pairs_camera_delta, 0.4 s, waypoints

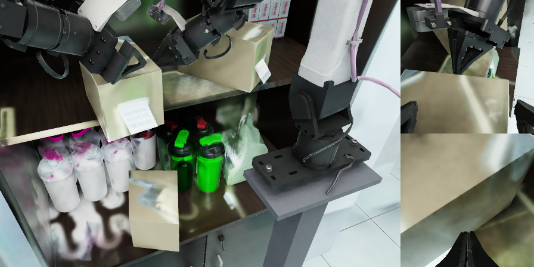R -91 -151 674, -82 45 35, 8 -52 85, 0. L -133 -149 554, 48 -5 87, 67 66 -33, 85. Camera 830, 3 -79 -61

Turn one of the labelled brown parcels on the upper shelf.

R: position x=+1 y=+19 z=-5 rotation rx=-0.3 ry=+0.3 rz=+0.0 | L: position x=+2 y=-1 z=-1 rotation rx=+0.0 ry=+0.5 rz=+0.1 grip=-1
